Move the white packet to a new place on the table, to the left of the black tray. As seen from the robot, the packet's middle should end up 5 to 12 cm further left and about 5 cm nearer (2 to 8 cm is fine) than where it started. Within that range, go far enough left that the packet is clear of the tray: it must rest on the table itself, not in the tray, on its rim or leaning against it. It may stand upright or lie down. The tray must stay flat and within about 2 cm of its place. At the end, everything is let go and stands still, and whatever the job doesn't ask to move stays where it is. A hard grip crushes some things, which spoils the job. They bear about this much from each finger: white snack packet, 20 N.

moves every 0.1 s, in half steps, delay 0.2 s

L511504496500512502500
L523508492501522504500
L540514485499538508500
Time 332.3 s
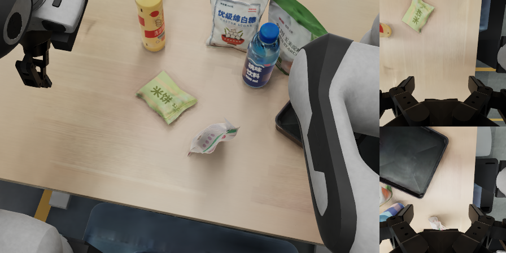C569 R564684324498600499478499403085e539598210 L442684351500600500480500402085e417599235

L553518479500548510500
L561524475500554514500
L560530473498556514500
L558534474498558514500
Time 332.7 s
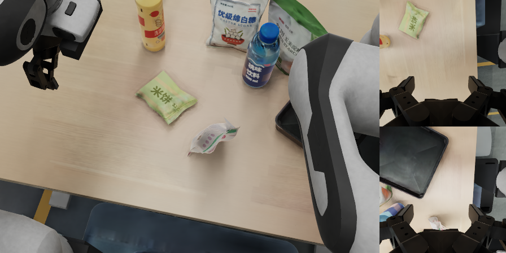C569 R564684324498600499478499403085e539598210 L449684349497600501461500408085e415599236

L557538476498558514500
L557540478498558514500
L557540480498558514500
L559540480498558514500
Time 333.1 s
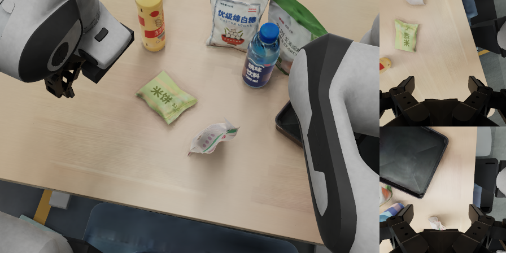C569 R564684324498600499478499403085e539598210 L458687345491600503438497422085e413598237

L559538480498558514500
L559538480498558514500
L557540480498558514500
L557540480498558514500
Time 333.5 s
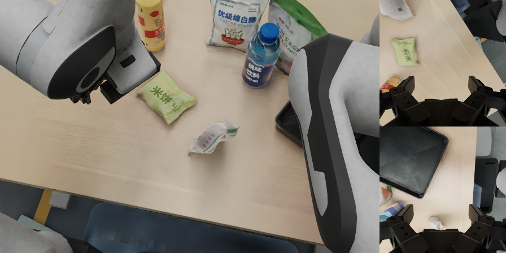C569 R564684324498600499478499403085e539598210 L467690342486599506419492442085e412597241

L559540480498558514500
L559540480498558514500
L561540479498556514500
L561540479498556514500
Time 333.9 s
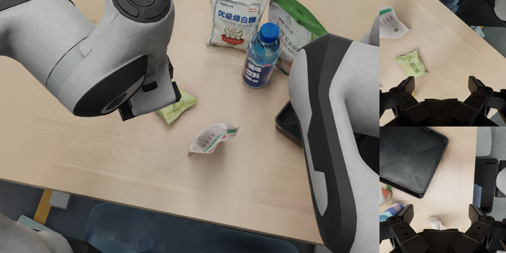C569 R564684324498600499478499403085e539598210 L476694338482598511407487466085e413595245

L561538479498558514500
L564538481499558516500
L566536480499558516500
L568536482496558515500
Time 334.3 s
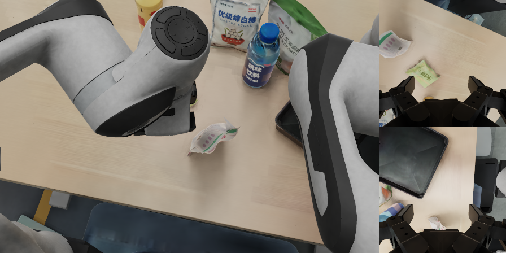C569 R564684324498600499478499403085e539598210 L485698335480596517402481493085e414594249

L570534482496558515500
L570534482496556515500
L570536482496556515500
L570538482496556515500
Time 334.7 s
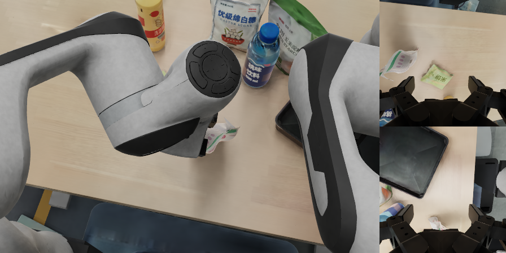C569 R564684324498600499478499403085e539598210 L494702331480595523405475520085e418592254

L572538481497558517500
L570538480497556517500
L568536480496552515500
L554532485496542511500
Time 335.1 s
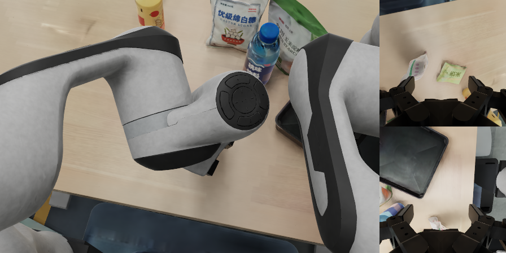C569 R564684324498600499478499403085e539598210 L503706328480594529416469544085e422591258

L547528488496536511500
L539524491497534509500
L535522494497530509500
L533520492497528509500
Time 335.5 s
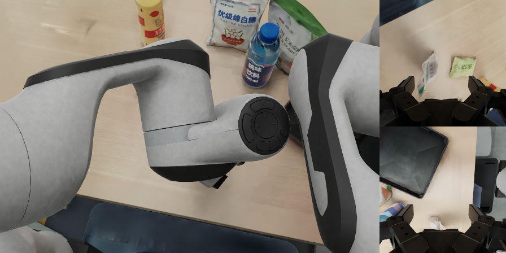C569 R564684324498600499478499403085e539598210 L509709326482593532427465559085e427591262

L527518493497522507500
L525518494497520507500
L525518494499520506500
L525518494499522506500
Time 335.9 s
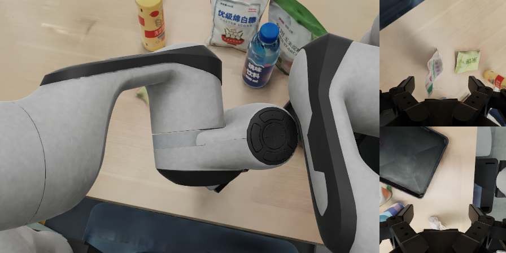C569 R564684324498600499478499403085e539598210 L512710325483593534435464566085e429590264

L525518492497520507500
L519516493497516505500
L515514495497510505500
L512512498499508504500
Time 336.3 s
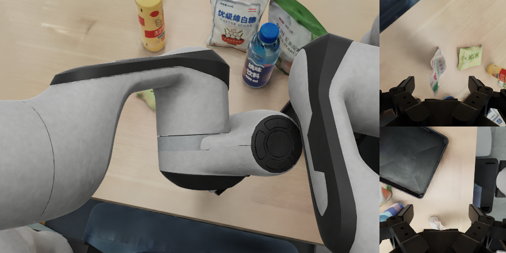C569 R564684324498600499478499403085e539598210 L514711324484592535440463571085e430590265

L510510500498506502500
L510510498498506502500
L510510498498506502500
L508510499
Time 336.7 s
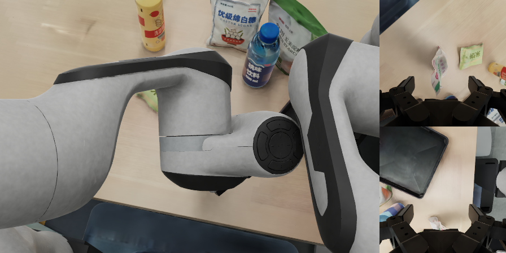C569 R564684324498600499478499403085e539598210 L515711324484592535441463572085e431590266

L506508499
L504506499
hold
hold
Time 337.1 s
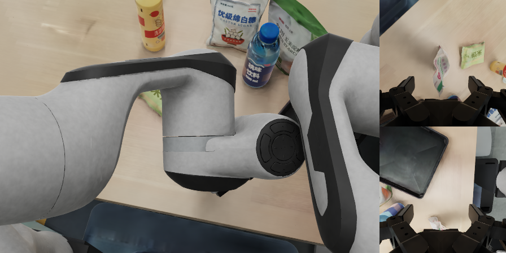C569 R564684324498600499478499403085e539598210 L516713324484592535443463574085e432591267

L498496502
L498496502
L498496502
L496498503
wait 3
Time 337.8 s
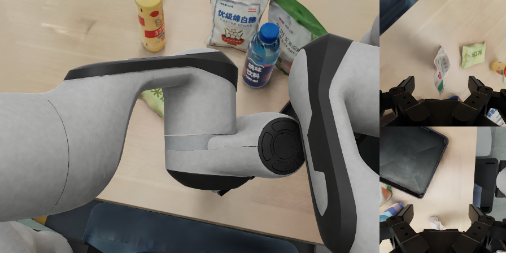C569 R564684324498600499478499403085e539598210 L516713324484592535443463574085e432591268

hold
L497520507
L496540515
L492568524500500500487
L485594529498496500487
L483602529496494501472
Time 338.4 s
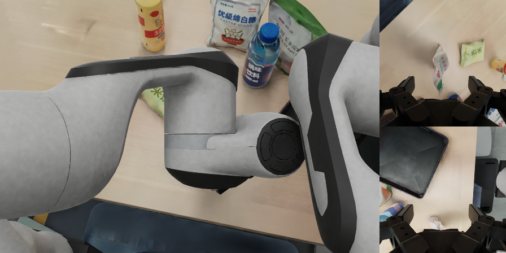C569 R564684324498600499478499403085e539598210 L517714326485592537446461575084e434591270

L482602527496492499484
L489572516496492499485
L492556512498492498500
L495542509500494498500
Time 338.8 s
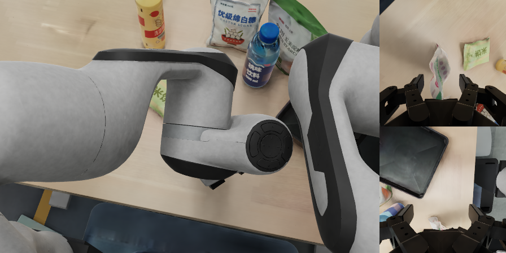C569 R564684324498600499478499403085e539598210 L514728331484592536446462575056e440592277

L500530510502494498500
L499526508499494496500
L501520508499492496500
L501516506499492496500
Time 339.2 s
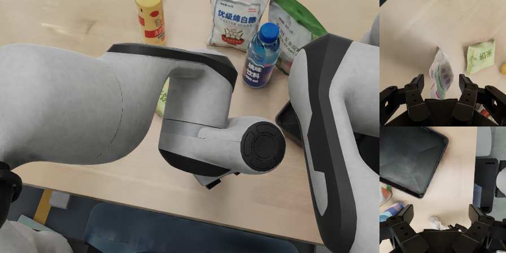C569 R564684324498600499478499403085e539598210 L513732332484592536447462575056e443593282

L501512506500492498488
L503510504500492498488
L503508504500494498488
L503508504500494498500
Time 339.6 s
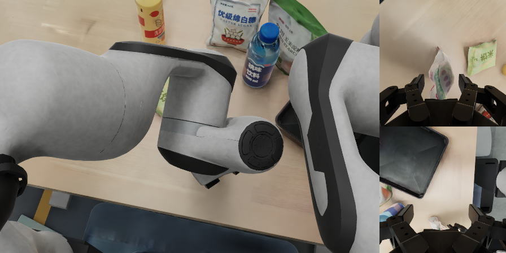C569 R564684324498600499478499403085e539598210 L513733332484592535446462575044e444593283

L503508504500494498500
L504506501
L504504499
L504502499
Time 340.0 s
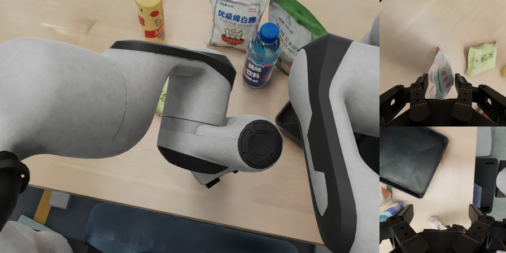C569 R564684324498600499478499403085e539598210 L513734333484592535444462574043e445594284

hold
hold
L500498498500500500494
L500498498500500500494
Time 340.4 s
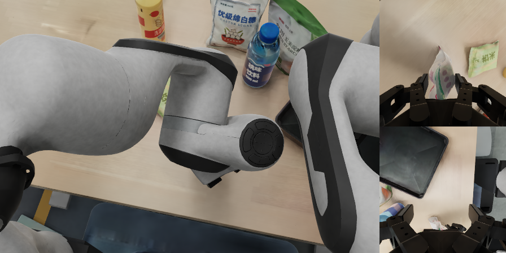C569 R564684324498600499478499403085e539598210 L513734333484592535443463574043e445594284

L500498498500500500495
hold
hold
hold
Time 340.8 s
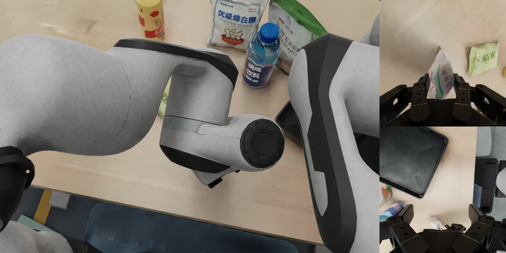C569 R564684324498600499478499403085e539598210 L514734333484592535443463574038e445594284

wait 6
L498490498
L498480498
L498462498
L498444498
L496446501
L492454503
L490468502
L487480498
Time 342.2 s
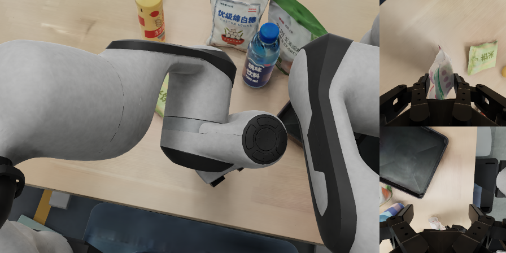C569 R564684324498600499478499403085e539598210 L515730333485593534442463573038e443593281

L489488498
L491494497
L495496497
L497498496
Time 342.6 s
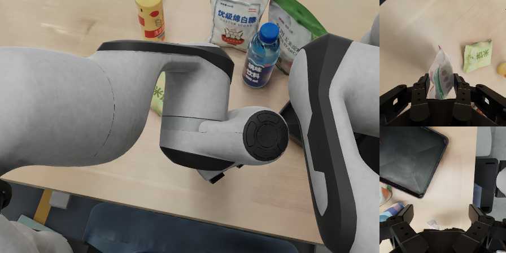C569 R564684324498600499478499403085e539598210 L513727333484592534443463573038e441592279

hold
hold
hold
hold
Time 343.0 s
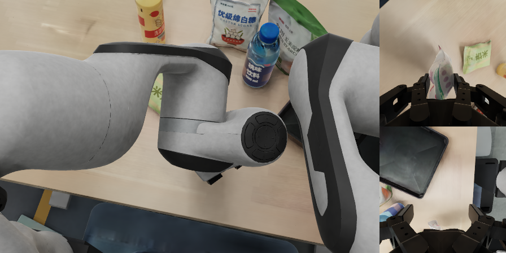C569 R564684324498600499478499403085e539598210 L513727332484592535444463574038e441592278

hold
L487498498500494500500
L474496492500488500500
L446496483502476500500
L425496477502466500500
L433494479504470497500
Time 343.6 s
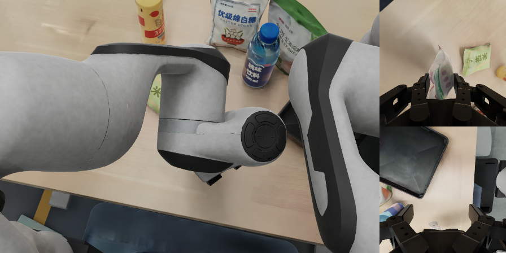C569 R564684324498600499478499403085e539598210 L511727331482593533441463572038e439592277

L429496478506468497500
L433498479506468497500
L436500481504468497500
L444506483504470497500
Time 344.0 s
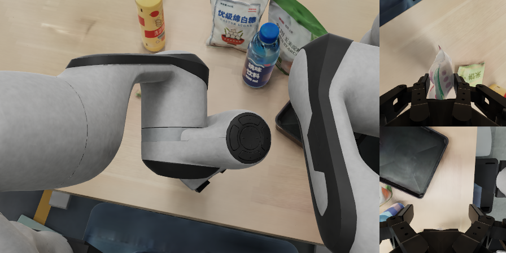C569 R564684324498600499478499403085e539598210 L500727328477593530431463562038e435591272

L455510487504474497500
L468510489504480497500
L481516495504486497500
L491518497504490497500
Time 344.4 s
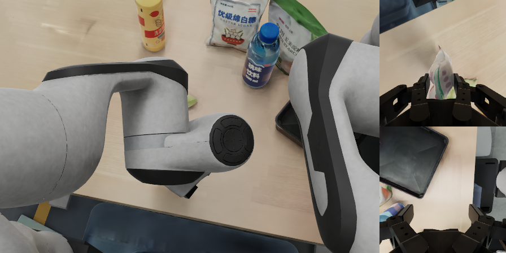C569 R564684324498600499478499403085e539598210 L492728325473592527424462554038e432590268

L500522502504494497500
L505522503504496497500
L507526505
L509530507
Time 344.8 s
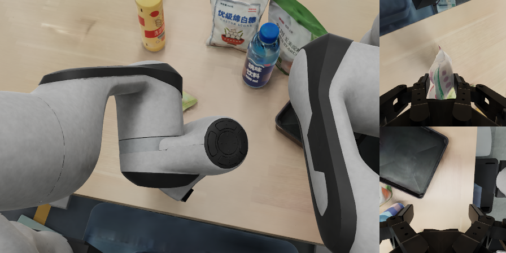C569 R564684324498600499478499403085e539598210 L490729324472592526423462551038e432590268

L511530506
L511530506
L514528508
L512524508
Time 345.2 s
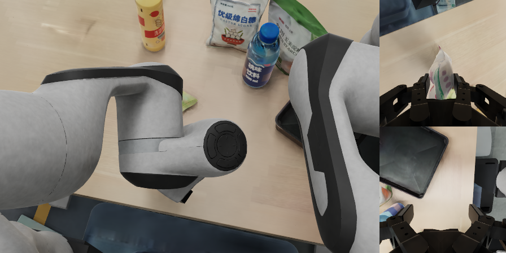C569 R564684324498600499478499403085e539598210 L490731324471592527423461551038e432590269

L512522508
L512520510
L512518510
L512518510
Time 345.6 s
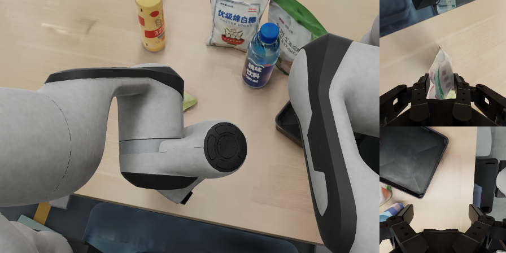C569 R564684324498600499478499403085e539598210 L490731324471592526423461551038e433591270

L512518508
L507514505
L507508503
L507500503
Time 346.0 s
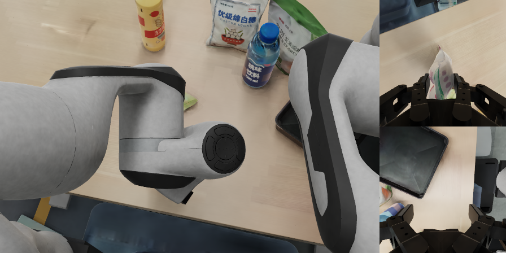C569 R564684324498600499478499403085e539598210 L490734325473592527422462550038e434591271

L507496503
L506496501
L504496501
L502496502
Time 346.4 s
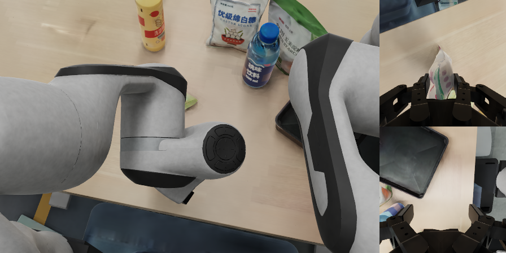C569 R564684324498600499478499403085e539598210 L491734325473592527422462550038e435591272

hold
hold
hold
hold
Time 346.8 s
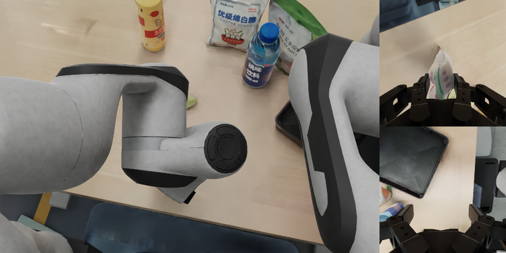C569 R564684324498600499478499403085e539598210 L492734325473592527422462550038e435591273

hold
hold
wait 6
L500500500500500500522
L500500500500500500522
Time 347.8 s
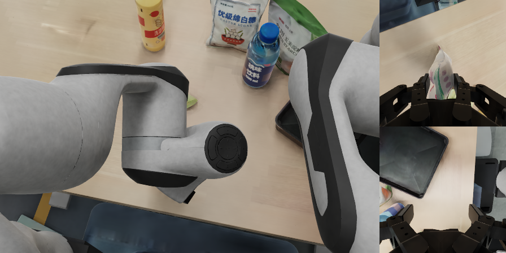C569 R564684324498600499478499403085e539598210 L491734325473592528422462550038e435591273

L500500500500500500521
L500500498500500500508
hold
hold
